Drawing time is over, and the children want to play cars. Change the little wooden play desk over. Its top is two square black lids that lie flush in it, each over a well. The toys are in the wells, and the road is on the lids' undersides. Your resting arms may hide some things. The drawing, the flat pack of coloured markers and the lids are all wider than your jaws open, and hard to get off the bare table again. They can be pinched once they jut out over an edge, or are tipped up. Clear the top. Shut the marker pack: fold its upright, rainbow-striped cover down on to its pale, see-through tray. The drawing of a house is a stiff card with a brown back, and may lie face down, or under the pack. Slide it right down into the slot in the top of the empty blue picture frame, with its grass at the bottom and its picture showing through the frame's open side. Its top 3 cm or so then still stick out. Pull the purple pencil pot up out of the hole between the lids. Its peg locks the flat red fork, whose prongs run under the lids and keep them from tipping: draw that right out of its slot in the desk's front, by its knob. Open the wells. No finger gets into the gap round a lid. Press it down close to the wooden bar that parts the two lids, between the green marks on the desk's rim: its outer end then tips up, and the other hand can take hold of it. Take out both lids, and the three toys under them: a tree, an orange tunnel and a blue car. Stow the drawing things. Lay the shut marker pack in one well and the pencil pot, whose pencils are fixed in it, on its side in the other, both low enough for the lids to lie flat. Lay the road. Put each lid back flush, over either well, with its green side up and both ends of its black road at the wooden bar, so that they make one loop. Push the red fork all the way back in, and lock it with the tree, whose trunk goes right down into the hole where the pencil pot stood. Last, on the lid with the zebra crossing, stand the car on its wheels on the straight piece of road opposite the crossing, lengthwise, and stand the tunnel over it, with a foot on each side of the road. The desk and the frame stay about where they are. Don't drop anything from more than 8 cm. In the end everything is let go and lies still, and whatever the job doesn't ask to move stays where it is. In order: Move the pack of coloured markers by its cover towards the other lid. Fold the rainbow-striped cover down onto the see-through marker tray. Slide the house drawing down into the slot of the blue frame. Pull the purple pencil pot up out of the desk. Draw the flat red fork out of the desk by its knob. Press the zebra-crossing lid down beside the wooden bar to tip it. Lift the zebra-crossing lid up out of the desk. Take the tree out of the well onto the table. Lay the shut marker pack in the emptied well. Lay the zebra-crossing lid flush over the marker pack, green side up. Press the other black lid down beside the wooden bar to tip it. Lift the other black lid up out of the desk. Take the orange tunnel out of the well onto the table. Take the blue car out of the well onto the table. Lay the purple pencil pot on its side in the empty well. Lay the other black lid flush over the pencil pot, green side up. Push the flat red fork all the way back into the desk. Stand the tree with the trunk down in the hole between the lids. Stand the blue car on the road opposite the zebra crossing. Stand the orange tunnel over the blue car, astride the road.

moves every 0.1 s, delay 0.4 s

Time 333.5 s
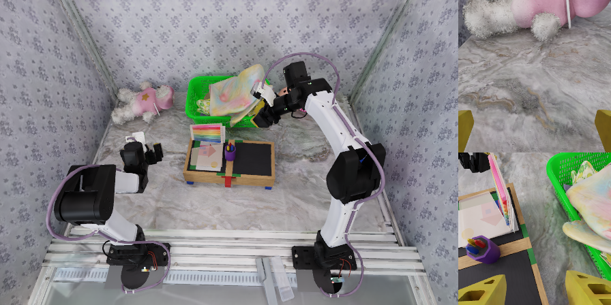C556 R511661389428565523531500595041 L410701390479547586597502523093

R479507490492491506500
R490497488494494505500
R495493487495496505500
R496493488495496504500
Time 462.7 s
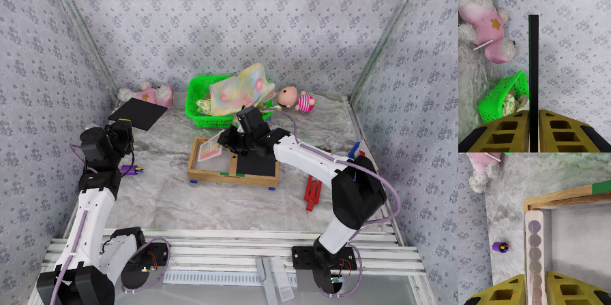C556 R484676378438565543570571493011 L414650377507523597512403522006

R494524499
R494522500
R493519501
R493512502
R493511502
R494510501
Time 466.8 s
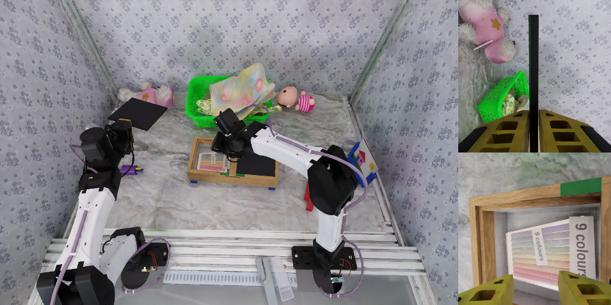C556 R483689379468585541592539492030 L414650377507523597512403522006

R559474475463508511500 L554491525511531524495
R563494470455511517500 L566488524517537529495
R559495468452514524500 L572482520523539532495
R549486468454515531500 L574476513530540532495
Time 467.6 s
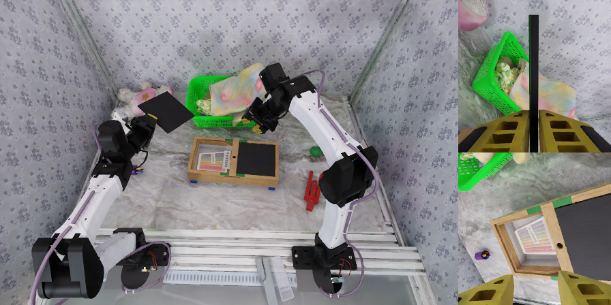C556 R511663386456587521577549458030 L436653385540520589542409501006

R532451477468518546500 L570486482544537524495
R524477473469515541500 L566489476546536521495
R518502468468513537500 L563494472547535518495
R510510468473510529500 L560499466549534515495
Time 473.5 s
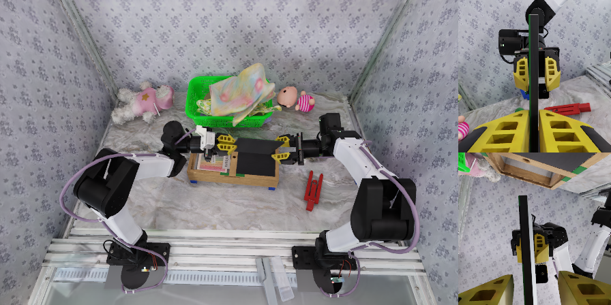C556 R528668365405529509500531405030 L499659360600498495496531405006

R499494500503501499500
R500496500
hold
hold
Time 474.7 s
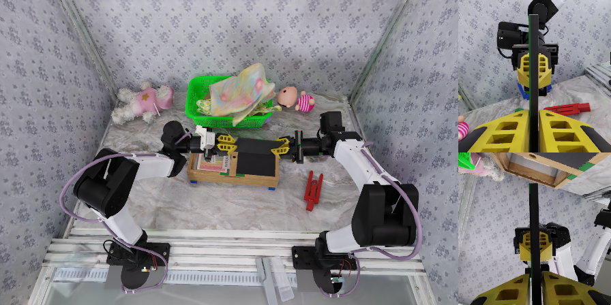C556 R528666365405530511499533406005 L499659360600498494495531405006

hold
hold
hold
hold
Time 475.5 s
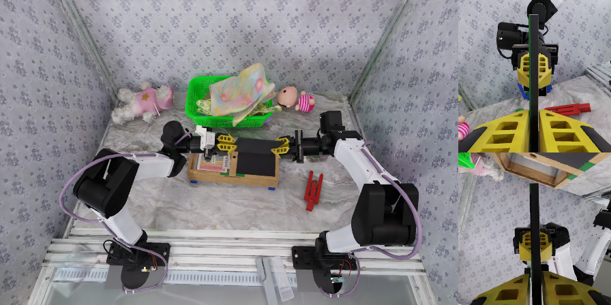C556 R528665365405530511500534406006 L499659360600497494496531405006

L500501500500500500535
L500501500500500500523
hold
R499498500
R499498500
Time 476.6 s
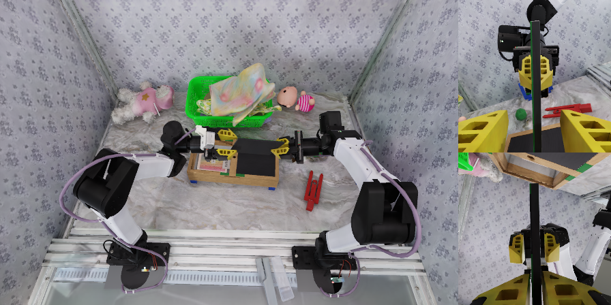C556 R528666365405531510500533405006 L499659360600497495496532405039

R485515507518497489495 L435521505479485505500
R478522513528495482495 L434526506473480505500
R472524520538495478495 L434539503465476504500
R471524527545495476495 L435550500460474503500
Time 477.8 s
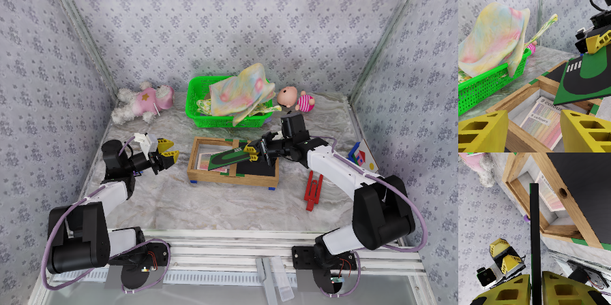C556 R504675369418553523535577447006 L446673365583515554555489417039

R490493530533511498495 L500522488489499496500
R499503528523510499495 L501518489492500497500
R504504525517509500495 L501515490493500497500
R504501521514507501495 L501515490494500497500
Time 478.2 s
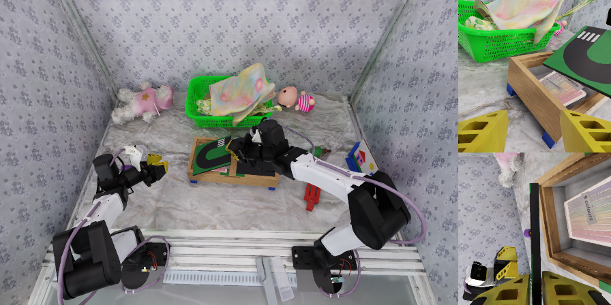C556 R489673370423547543546588486006 L437683361572527564570473434039

R503494519513506502495 L501512492495501497500
R502490518512506502495 L502506494497501498500
R502489517511505502495 L502501497
R503490516510505501495 L503500498
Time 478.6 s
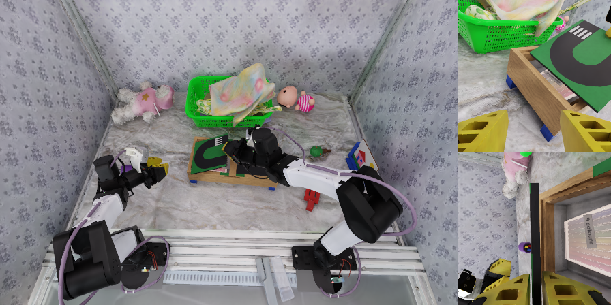C556 R487678373426543552548588497006 L437686360571529564570469436039

R503492515509505501495 L502499498
R503493514509505500495 L502499498
R503493513508505501495 L502499499
R503493510506504501495
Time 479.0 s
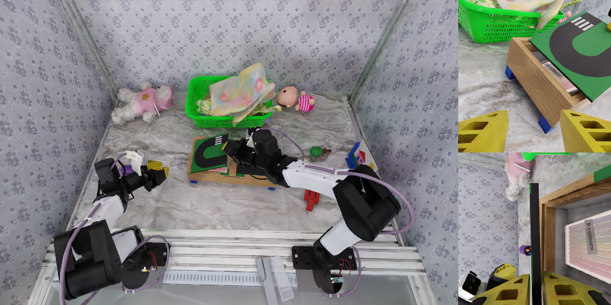C556 R487678373426540553547588499006 L437688359571531563570466438039

R502494506504502501495
R500496503
hold
hold
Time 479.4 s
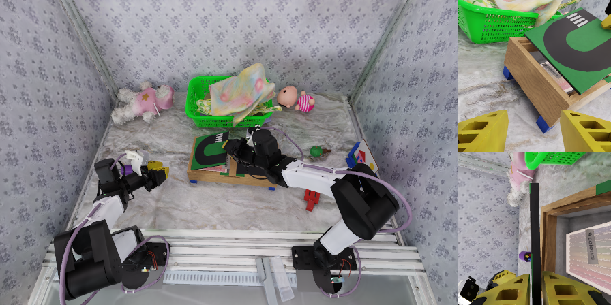C556 R488677376427538558548588503006 L437688358572530562569465437039

hold
hold
R500502500
R500504500
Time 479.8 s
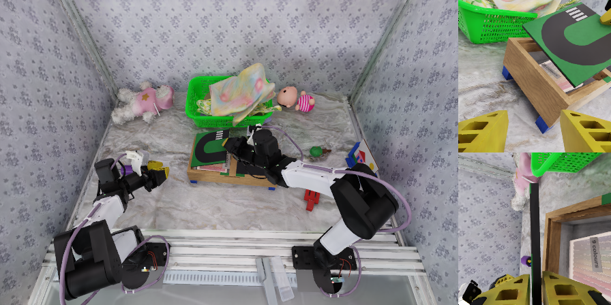C556 R488676377428535560547588505006 L437688358572530562569465437039

R500507500
R500508500500501500495
R500511500
R500513500
R501511500
R501509500
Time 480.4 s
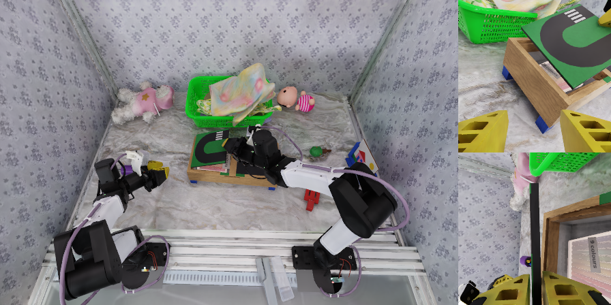C556 R488677377428536560547588505006 L437688358572530562569465437039

R501506500
R501506500
R501506496
R501506493
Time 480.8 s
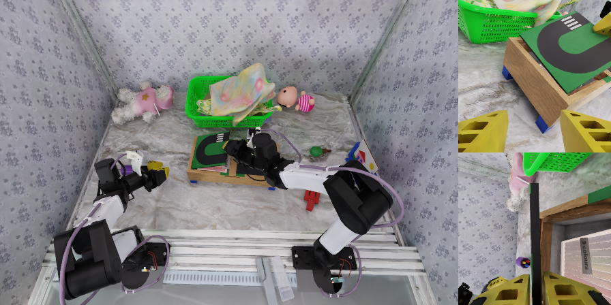C556 R488680377428535560547588505006 L437688358572530562569465437039

R501507493
R501508493497500499495
R501510496494500499495
R502513497492500499495
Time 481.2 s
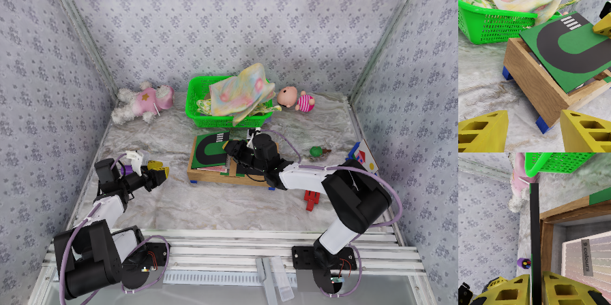C556 R488680377428534561546588506006 L437688358572530562569465437039

R502514499489500499495
R501515500487500499495
R500515499488499499495
R500513500489499498495
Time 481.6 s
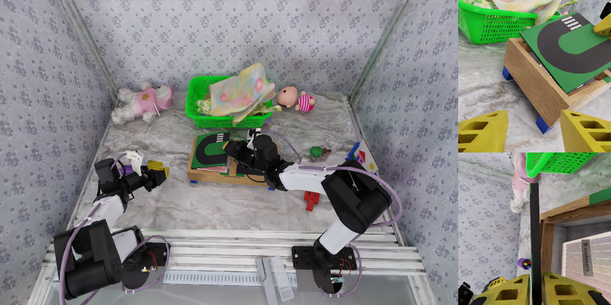C556 R488680377428533561546589506006 L437688358572530562569466437039

R498511499490499498495
R496509498491498498495
R495508498492498498495
R494507498493498498495
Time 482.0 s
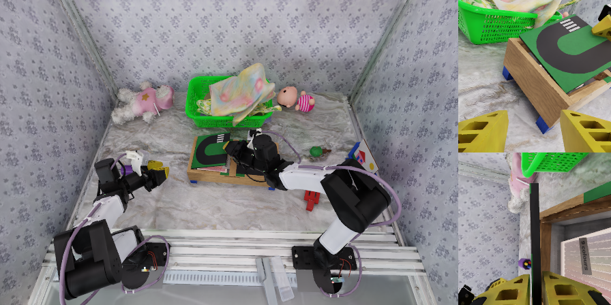C556 R488681378428534561545589502006 L437688358572530562569466437039

R494507497493498498495
R495507498494499498495
R496507498494499498495
R495507498494499498495
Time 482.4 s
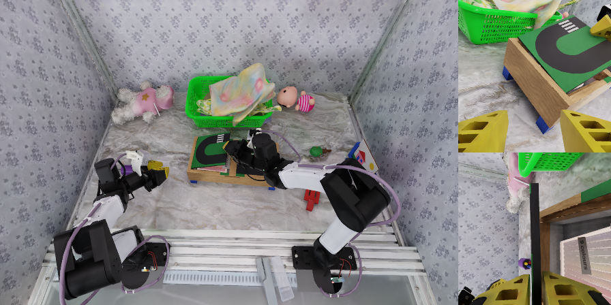C556 R488682378428536560545589500006 L437688358572530562569466437039

R495507498494498498495
R495507498494498498495
R495507497494498498495
R495507497494498498495
R495507497494499499495
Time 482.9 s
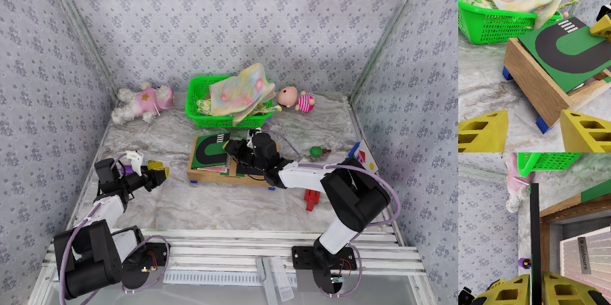C556 R488682378428537560545589499006 L437688358572530562569466437039

R495507497494499499495
R496504497494498499495
R496502497494498499495
R496495497495498498495
R496489497496499498495
R498484496499499498495
R499481495502499499495
R500480494505499499495
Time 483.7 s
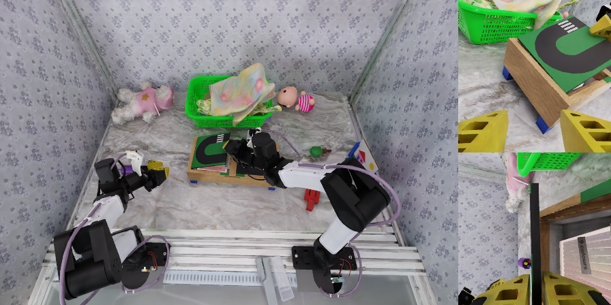C556 R488682378428537559545589499006 L437688358572530562569466437039

R500479494507499500495
R500480494506499500495
R500483494504499500495
R500485494503499501495
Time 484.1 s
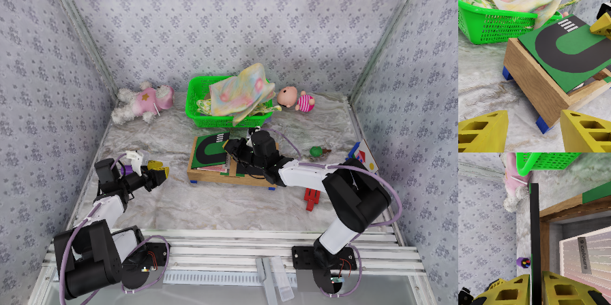C556 R488681378429539559547588499006 L437688358572530562569466437039

R500486494
R500486494
R500486494
R500489495
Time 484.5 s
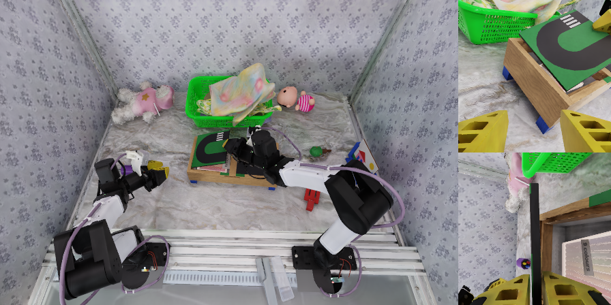C556 R488679378429537560548588502006 L437688358572530562569466437039

R500496496
R500504498
R501506499
R501504500
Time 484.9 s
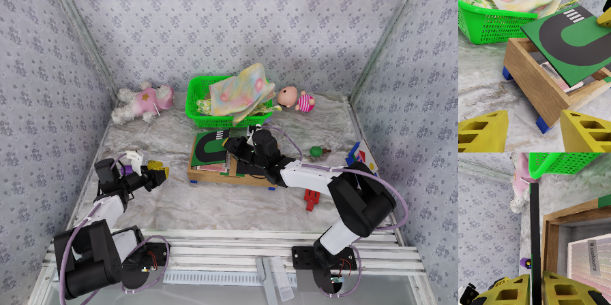C556 R488676378428534561547588505006 L437688358572530562569466437039

R501503500
R500502500
hold
hold
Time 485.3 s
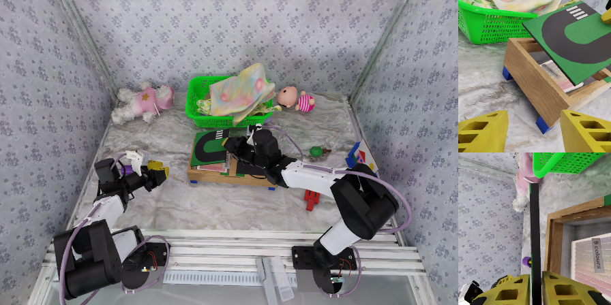C556 R488675377428535560547588505006 L437688358572530562569466437039

R500503501
R500504501
R500507501
R500509502
R499512502
R498513504
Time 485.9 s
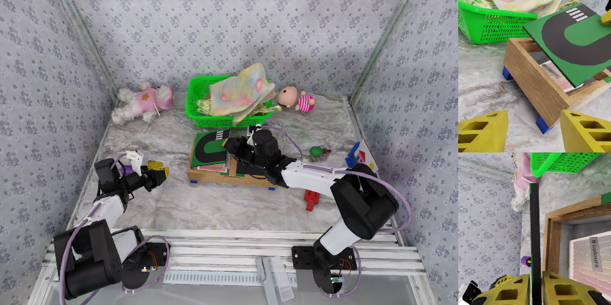C556 R488676377428535560547588504006 L437688358572530562569466437039

R497512505
R497512505
R498511504
R498510503
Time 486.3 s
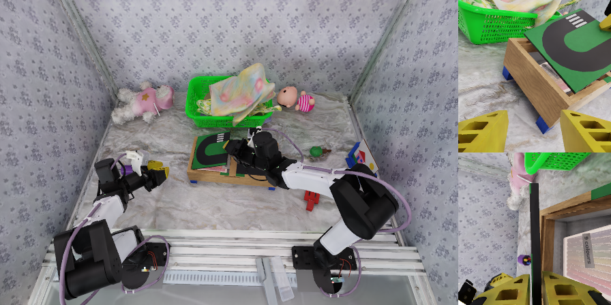C556 R488678376429537559548588503006 L437688358572530562569466437039

R497506500
R497506498
R497507497
R497508497499500500495
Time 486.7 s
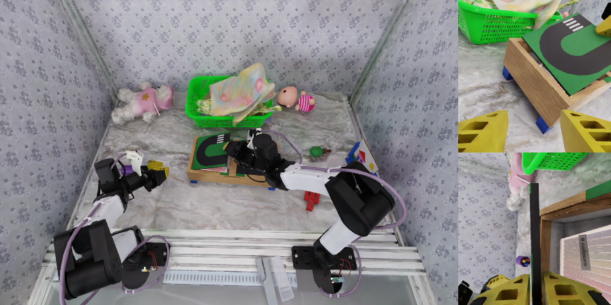C556 R488680376429536560547588504006 L437688358572530562569466437039

R498510500496500500495
R499513502494500500495
R499514503492500500495
R499515504489500500495
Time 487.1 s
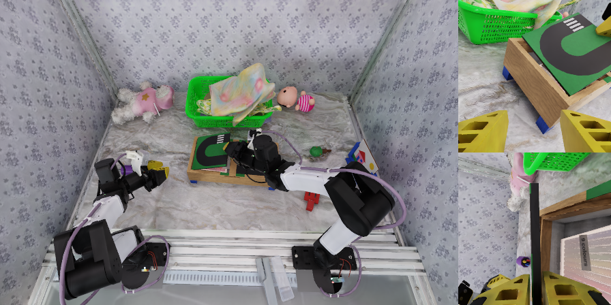C556 R488680376429535561547588505006 L437688358572530562569466437039

R498516504489499500495
R497515504490499500495
R495513504491498500495
R493511503493498499495
R491509503494498499495
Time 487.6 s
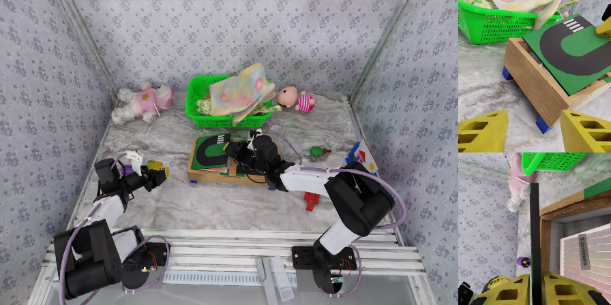C556 R489681376429536561546589502006 L437688358572530562569466437039

R491508502494498499495
R493508503495498499495
R494508503495499499495
R494508502495499500495
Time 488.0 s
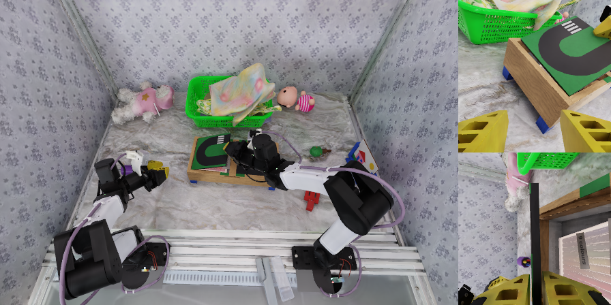C556 R488681377429537560546589499006 L437688358572530562569466437039

R494508502496498500495
R494508502496498500495
R495507501496498500495
R496507501497499499495
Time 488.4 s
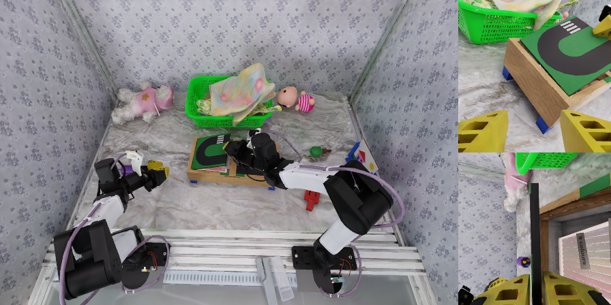C556 R488681377429538559546589498006 L437688358572530562569466437039

R496507500
R496507500
R496507500
R496508500497499496535
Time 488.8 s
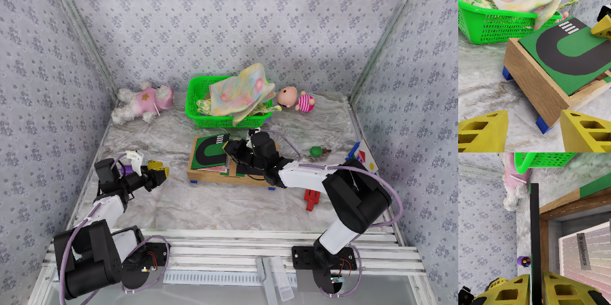C556 R488682378429539558546589497006 L437688358572530562569466437039

R496510500497500493535
R497512500497500487524
R498512499498499481500
R499512500499500477500
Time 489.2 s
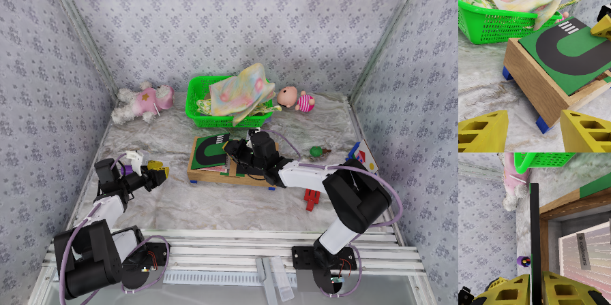C556 R488682378429539558546589497011 L437688358572530562569466437039

R501516500499500474500
R504521499498501472500
R507524499497501470500
R509522499497501475500
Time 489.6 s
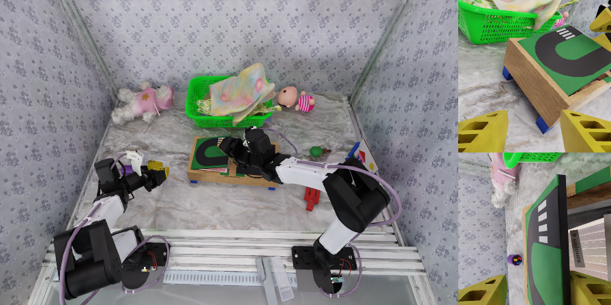C556 R486683378432548556555583494040 L437688358572530562569466437039

R510518499498501480500
R513516498498501485500
R515512499499501489500
R518508500500501491500
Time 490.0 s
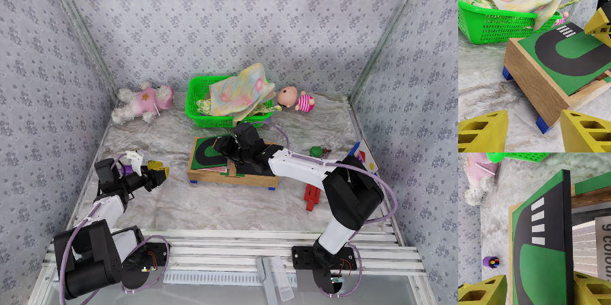C556 R483685378444563555572569494040 L437688358572530562569466437039

R520504502501501493500
R525497502501501494500
R530490501501502495500
R530484499501502496500
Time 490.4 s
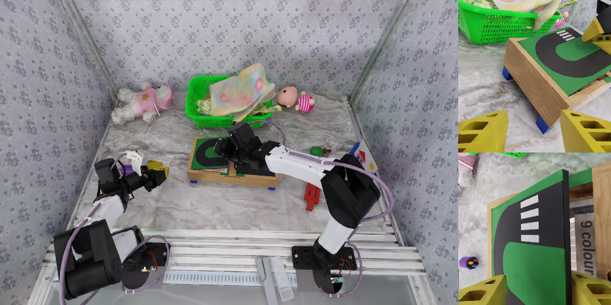C556 R485689377452570552580560492040 L437688358572530562569466437039

R527481497
R519488495
R514496495
R510501495
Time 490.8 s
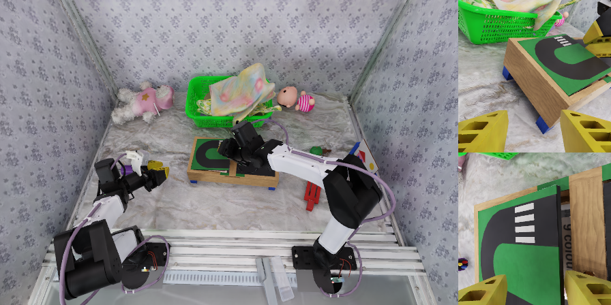C556 R490689378456573552582556491040 L437688358572530562569466437039

R509501495
R508500496
R508499496
R507499497
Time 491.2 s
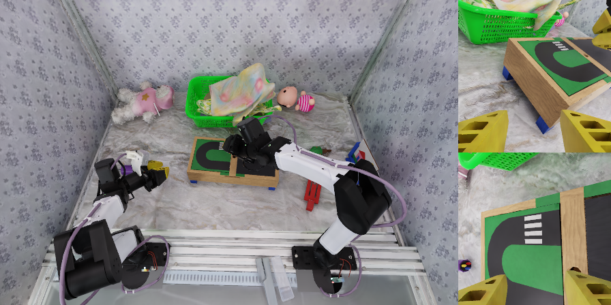C556 R493685378456572554582556492040 L437688358572530562569466437039

R505500497
R503502498
R501504498
R501502499
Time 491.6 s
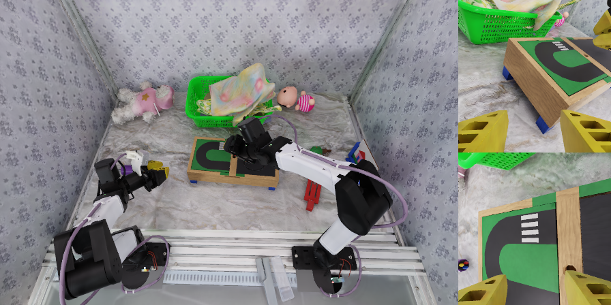C556 R495685377457573554583555491040 L437688358572530562569465437039

hold
hold
hold
R501500492502493500482 L503497509494499499461
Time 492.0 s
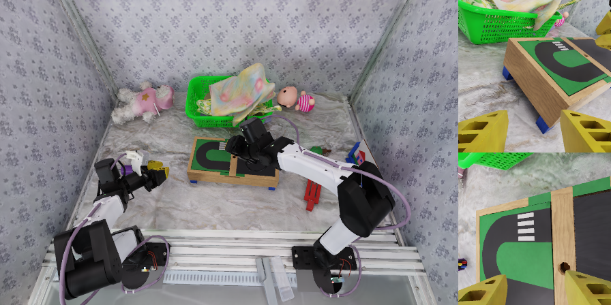C556 R496685377458573553583554491040 L437688358572530562569465437039

R503500483504487500482 L506495518488498498461
R506499465509475502491 L514490536476496498484
R505494454514464504500 L520485550467493498500
R504491450519458506500 L529488553460490501500
R501488451523456508500 L533497548456486503500
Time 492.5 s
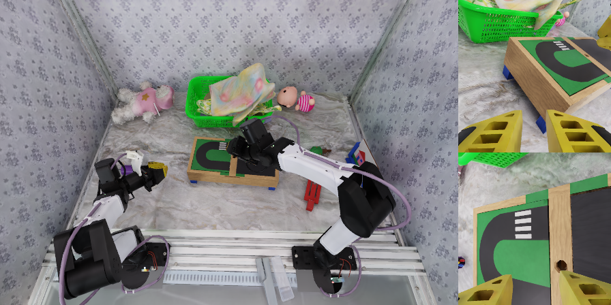C556 R497686375457574552584553493027 L438688359572532562569463438008

R506484478523466506500 L540507536455483508500
R512481504522476504500 L542512528455481512500
R522475534521488501500 L546513517459480517500
R530475546519495499500 L546513510464479521500
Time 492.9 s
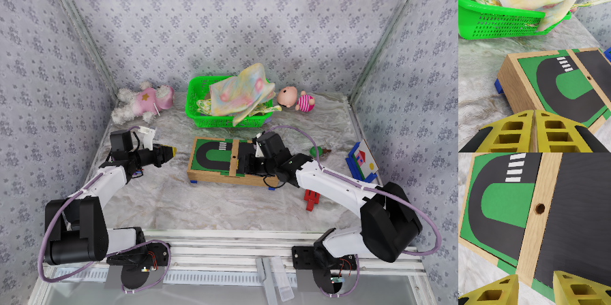C556 R503689358444571543582552522023 L448681375572547551569448449000

R536472552518499497500 L546514498469479525500
R539472553516500496500 L545514491473478528500
R544478548513501494500 L543513481480478531500
R548483543510502493500 L540511475485479533500
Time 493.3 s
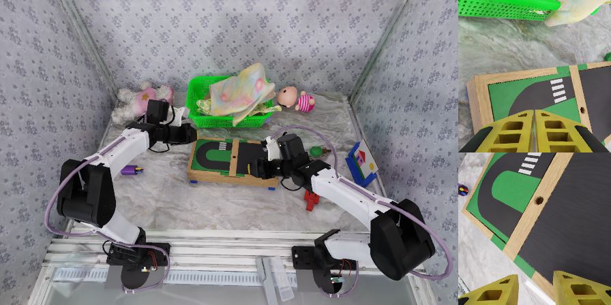C556 R512686359436563544576547545023 L468680387561571535579443478000

R552485538509502493500 L535508466492480534500
R554484535509502493500 L531506463498481535500
R557485531509502492500 L516505465501483531500
R557485528508502492500 L504504472504485527500
